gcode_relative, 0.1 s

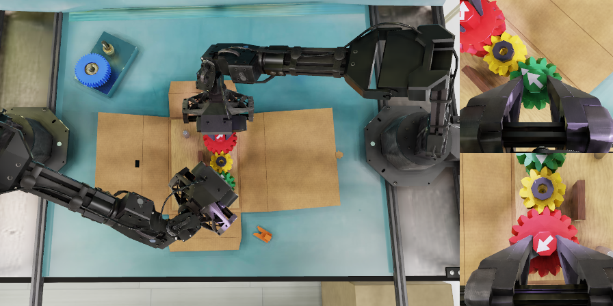R 19 -10 76, -49 -2 -87, -2 100 -1, 24. L -101 -9 80, 47 -45 -76, -69 -72 0, 24. Camera -160 -29 823, 18 0 -98, 0 -100 0

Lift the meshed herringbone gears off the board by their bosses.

T1 G91 G1 X-1.3 Y0.1 Z0.0 A0.0 B0.2 C-0.1 S0.0
T2 G91 G1 X0.5 Y-0.3 Z0.3 A0.0 B0.0 C0.0 S0.0
